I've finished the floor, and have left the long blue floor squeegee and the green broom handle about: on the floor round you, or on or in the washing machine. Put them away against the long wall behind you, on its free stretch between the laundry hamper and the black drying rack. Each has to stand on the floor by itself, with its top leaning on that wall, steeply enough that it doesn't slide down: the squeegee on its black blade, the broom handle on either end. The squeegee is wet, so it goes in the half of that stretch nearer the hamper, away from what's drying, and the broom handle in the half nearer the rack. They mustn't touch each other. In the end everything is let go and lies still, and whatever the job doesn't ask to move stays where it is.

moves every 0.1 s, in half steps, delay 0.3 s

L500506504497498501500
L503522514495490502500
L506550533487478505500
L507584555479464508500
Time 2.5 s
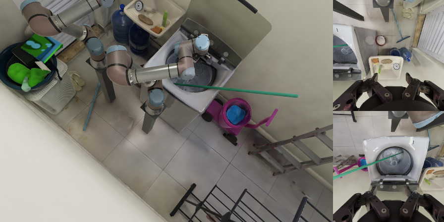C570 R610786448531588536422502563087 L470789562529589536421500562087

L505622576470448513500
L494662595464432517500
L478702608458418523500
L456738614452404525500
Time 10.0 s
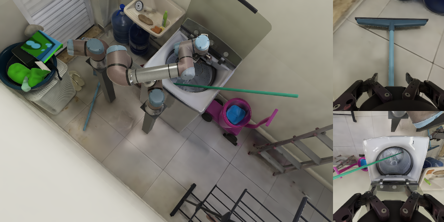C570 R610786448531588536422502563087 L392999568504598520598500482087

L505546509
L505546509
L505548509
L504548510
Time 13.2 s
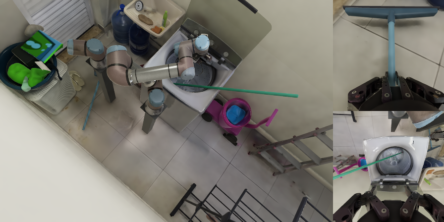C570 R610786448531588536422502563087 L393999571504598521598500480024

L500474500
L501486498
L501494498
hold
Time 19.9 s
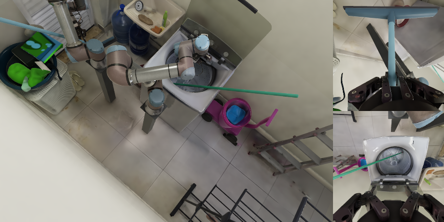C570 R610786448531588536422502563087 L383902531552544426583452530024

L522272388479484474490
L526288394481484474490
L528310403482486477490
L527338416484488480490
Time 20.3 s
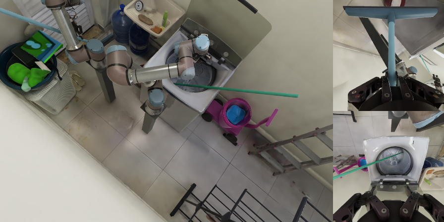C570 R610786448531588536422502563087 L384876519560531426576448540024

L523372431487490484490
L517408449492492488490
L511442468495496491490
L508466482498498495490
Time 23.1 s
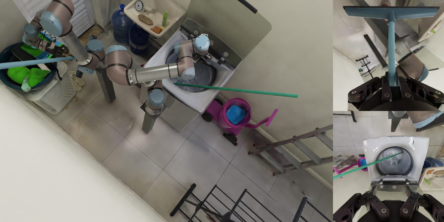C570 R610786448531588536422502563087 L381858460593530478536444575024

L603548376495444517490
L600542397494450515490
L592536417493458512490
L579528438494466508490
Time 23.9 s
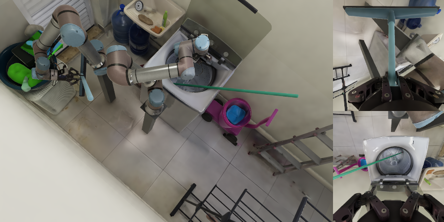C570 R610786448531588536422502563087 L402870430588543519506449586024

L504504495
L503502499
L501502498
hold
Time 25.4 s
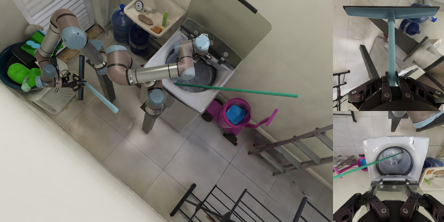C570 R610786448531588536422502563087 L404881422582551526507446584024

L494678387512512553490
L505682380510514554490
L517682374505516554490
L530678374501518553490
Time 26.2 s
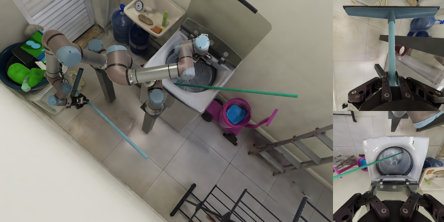C570 R610786448531588536422502563087 L403922397557577527536447577024

L578628403486522533490
L583614413484520528490
L582600426484520523490
L576586439485518520490
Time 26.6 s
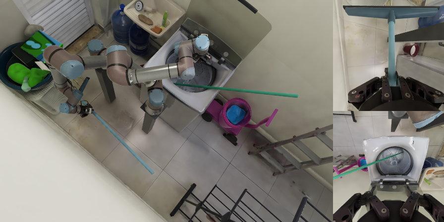C570 R610786448531588536422502563087 L410941383544588520551457575024

L569570451487516516490
L555554463489512511490
L541538474492510508490
L527522483494506504490
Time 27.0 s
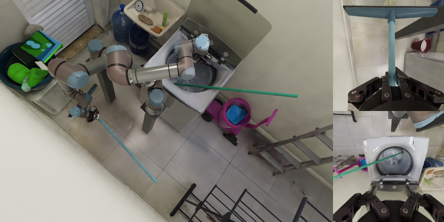C570 R610786448531588536422502563087 L420954374535593511561468573024

L515512491497504503490
L507506494
L502502496
hold
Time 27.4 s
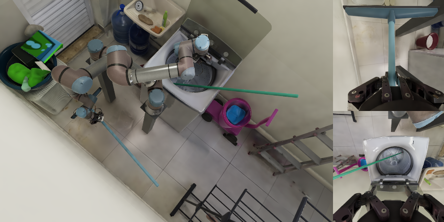C570 R610786448531588536422502563087 L425959370532594507565473571024

hold
hold
L497504497
L495514487498502506490
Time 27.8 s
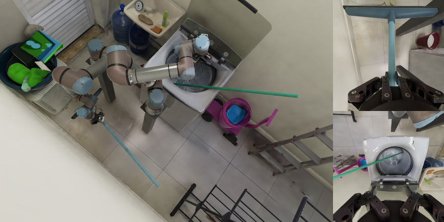C570 R610786448531588536422502563087 L426960370532595506565474571024

L488530473493504510490
L482550455490506518490
L476568438485508524490
L475586422480512531490
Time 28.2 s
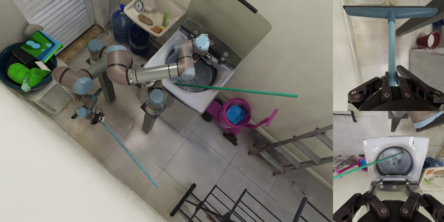C570 R610786448531588536422502563087 L426960369531595505566475571024

L474600408474514537490
L478610399468518541490
L482614394460522542490
L490614396453526543490
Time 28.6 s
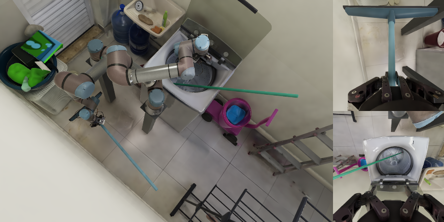C570 R610786448531588536422502563087 L423966364524597500569483570024

L498612402448530541490
L509604413440532538490
L521594431436534533490
L529580452432536527490
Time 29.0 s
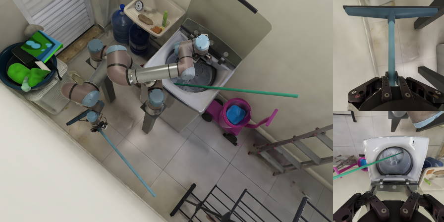C570 R610786448531588536422502563087 L421982350504598483577508564024

L537566474428536521490
L542552498426536514490
L544540523424534509490
L544528545427532504490
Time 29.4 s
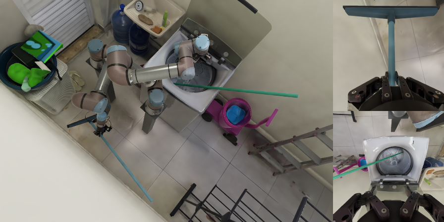C570 R610786448531588536422502563087 L422994340485590459581535547024

L541518561429530498490
L539508573434526496490
L532502579440522492490
L526498576449518491490
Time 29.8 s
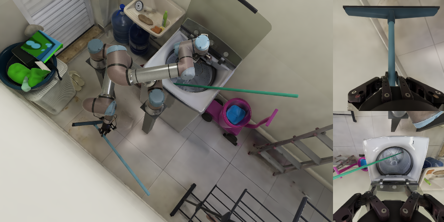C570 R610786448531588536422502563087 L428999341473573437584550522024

L519496569458514491490
L512496553470510494490
L507498535480508496490
L504498521490504498490
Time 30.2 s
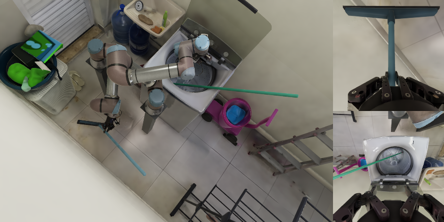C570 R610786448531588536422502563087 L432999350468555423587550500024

L502498510
L500500504
hold
hold
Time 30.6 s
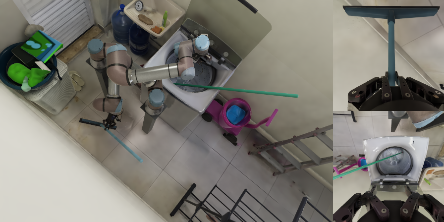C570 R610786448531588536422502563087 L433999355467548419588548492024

hold
L490506498497504497490
L468526493491514490490
L435552490483528480490
L399582487474542469490
L364606492465556459490
L341618500457564453490
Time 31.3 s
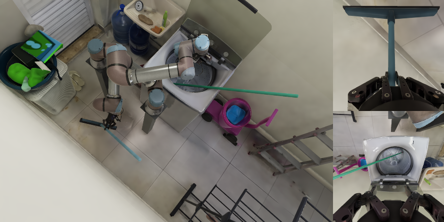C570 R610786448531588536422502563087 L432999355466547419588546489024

L332618511451566451490
L338608522451564453490
L357590528454556459490
L391566527465544470490
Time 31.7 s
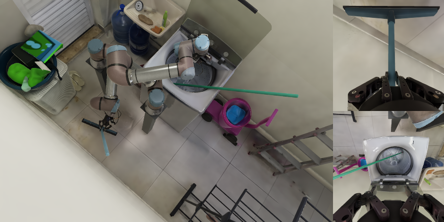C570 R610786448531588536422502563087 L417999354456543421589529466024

L428542521476530479490
L458524512488518488490
L477512508494508493490
L488506503
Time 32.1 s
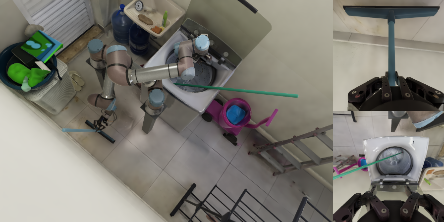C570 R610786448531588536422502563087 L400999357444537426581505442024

L495504502
hold
hold
hold
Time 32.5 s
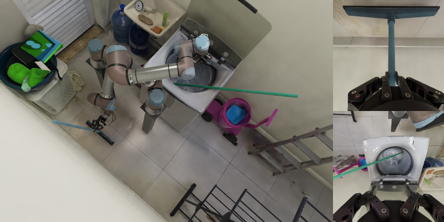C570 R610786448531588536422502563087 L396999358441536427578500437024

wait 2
L497508497
L496516494
L494520493
L495524491503502499490
L494524493
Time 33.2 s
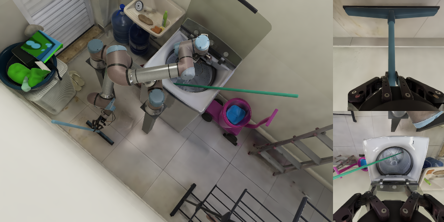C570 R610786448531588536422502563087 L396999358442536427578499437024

L494522493
L496520494
L496518494
L496518494501500498490
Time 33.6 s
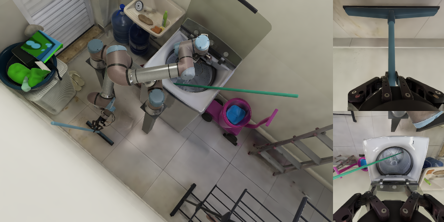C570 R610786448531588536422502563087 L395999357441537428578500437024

L496516494
L495514496
L497512497
L497512497503500499490
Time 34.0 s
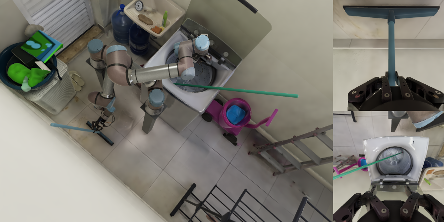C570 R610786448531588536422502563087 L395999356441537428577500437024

L497510497
L497510497
L499508497
L499506497
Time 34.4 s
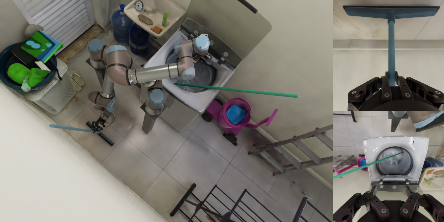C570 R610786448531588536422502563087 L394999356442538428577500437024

L498506499
L499506497
L499506497
L497508497
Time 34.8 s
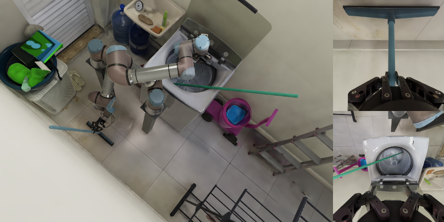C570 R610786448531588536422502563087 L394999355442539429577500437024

L497508497501500498490
L497508497
L497508497
L498506499
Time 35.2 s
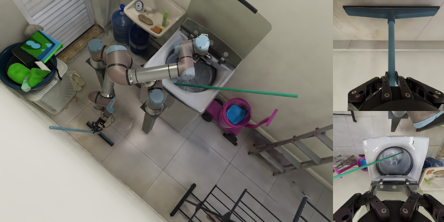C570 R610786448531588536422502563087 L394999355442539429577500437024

L498504499
hold
hold
hold
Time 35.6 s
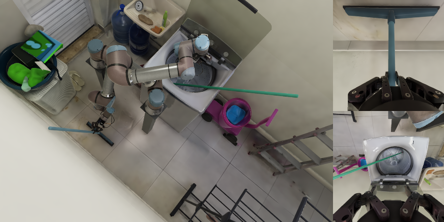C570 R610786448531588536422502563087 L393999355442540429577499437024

hold
L500500500502500501540
L500500500502500501540
L500500500502500501540
L501500498500500500540
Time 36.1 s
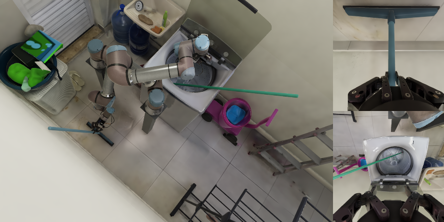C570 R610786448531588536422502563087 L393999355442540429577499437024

L501498498500500500540
L501500498500500500527
L501500498500500500513
L500500500500500500510
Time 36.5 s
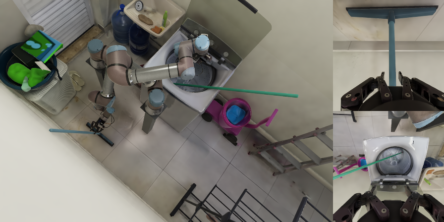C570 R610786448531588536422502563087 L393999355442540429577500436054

hold
hold
hold
hold
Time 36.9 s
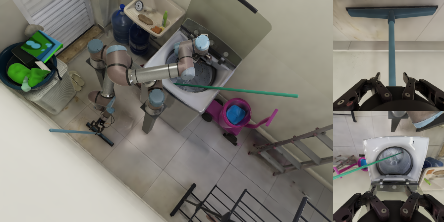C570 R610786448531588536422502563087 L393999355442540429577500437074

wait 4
L507496509
L514490517
L522486525
L525482528
L526482531
L524482530
L523482527
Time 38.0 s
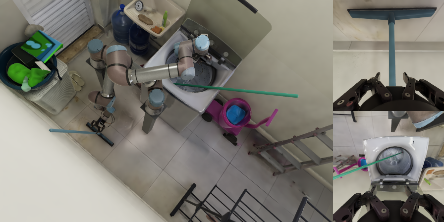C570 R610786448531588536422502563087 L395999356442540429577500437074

L517486520
L516488518
L516488518
L516490518
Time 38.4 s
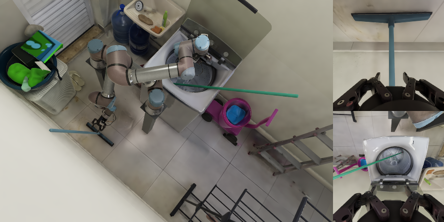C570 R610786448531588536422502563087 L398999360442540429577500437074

L514490517
L515490515
L513490514
L512490514
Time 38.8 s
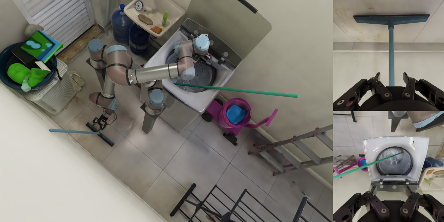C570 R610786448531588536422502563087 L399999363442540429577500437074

L511492511501500498500
L511492511
L509494508
L509494508
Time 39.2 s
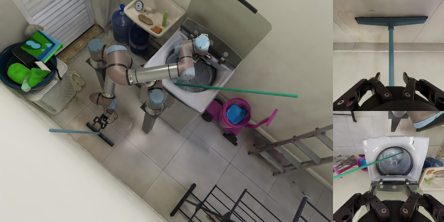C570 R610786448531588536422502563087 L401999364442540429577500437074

L508494508
L508494508
L506496507
L507496505
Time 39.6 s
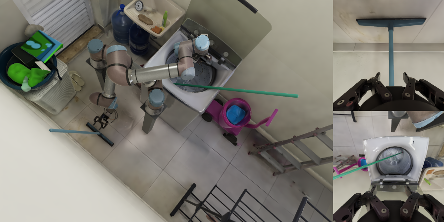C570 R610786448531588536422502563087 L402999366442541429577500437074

L505496504
L505496504
L505496504
L507496505
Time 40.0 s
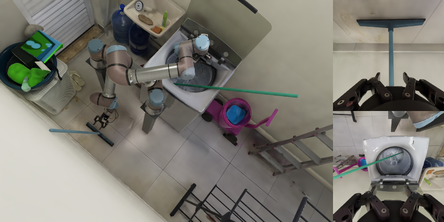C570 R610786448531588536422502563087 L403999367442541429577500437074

L507496505
L507496505
L505496504
L505496504
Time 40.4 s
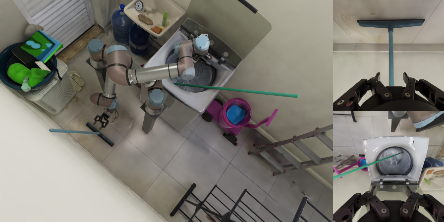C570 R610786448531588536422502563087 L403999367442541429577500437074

L503496503
hold
hold
hold
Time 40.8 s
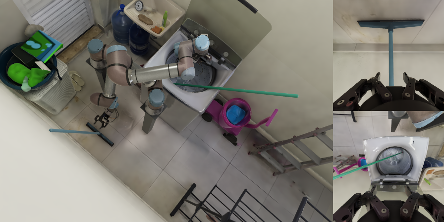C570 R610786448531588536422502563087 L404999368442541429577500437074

hold
R508504501
R530518500506504502500
R565540501511508505500
R606570497517516507500
R644600489525522508500
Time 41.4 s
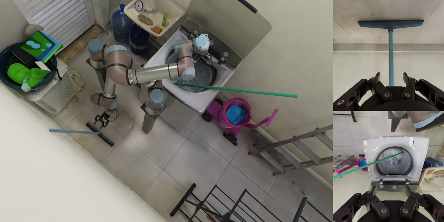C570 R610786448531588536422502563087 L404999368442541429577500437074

R674630479531528509500
R692656462539532510500
R649628466531526509500
R649644451535528509500
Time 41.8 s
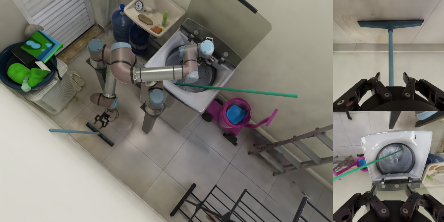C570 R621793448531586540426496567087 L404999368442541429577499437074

R643656435538532508500
R644678418544536508500
R633692402550540506500
R613692394552542505500
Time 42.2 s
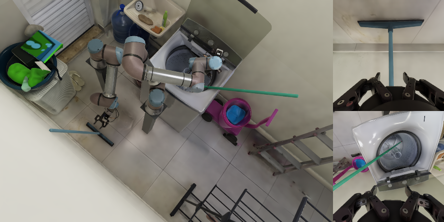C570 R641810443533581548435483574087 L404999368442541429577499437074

R586684391553542503500
R560666395551542502500
R534644404548540501500
R516618416544536499500
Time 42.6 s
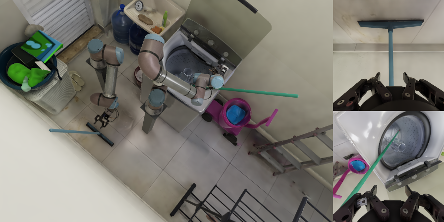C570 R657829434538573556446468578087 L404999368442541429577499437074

R503594432538530497500
R495570446532524496500
R492548462523518497500
R493528475514512497500
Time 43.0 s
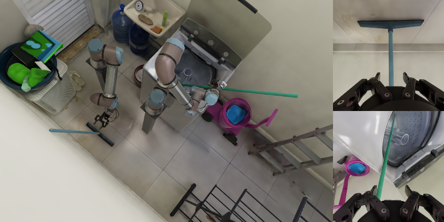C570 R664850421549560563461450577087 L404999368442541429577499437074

R497516488507508499500
R499508493
R499504497
hold
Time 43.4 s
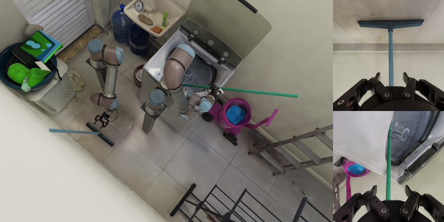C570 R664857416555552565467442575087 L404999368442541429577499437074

hold
hold
hold
hold
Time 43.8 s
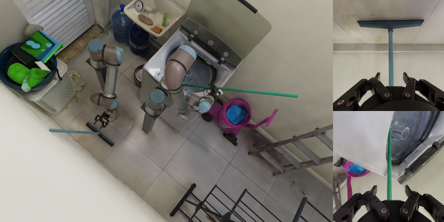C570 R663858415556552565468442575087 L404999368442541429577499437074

R506506507
R511514515
R517522522
R521526528
R522528531
R523530532
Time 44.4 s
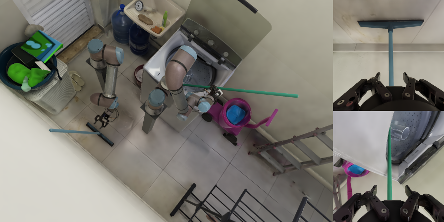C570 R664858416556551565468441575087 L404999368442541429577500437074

R523530534
R523530534
R523530534
R523530534
